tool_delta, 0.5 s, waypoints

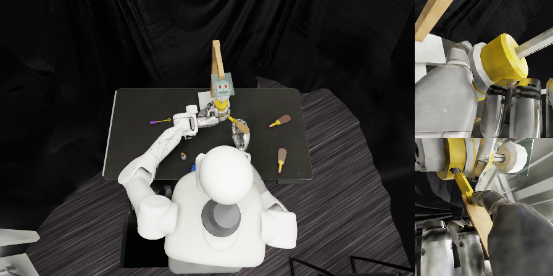R 150 1041 476, -54 -48 69, -62 -34 -71, 6, tips -36 -94 194, -34 -105 195, -17 -80 100, 3 -81 93, 21 -87 83. L 71 995 542, 45 1 89, 89 -1 -45, 75, tips -45 62 201, -46 153 200, -13 80 100, 8 81 93, 26 87 83. Camera 1275, 1 94 35, 100 -1 0

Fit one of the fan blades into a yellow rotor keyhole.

R505500507500500501494t500500500 L500500500501501500456t500500500r500500500
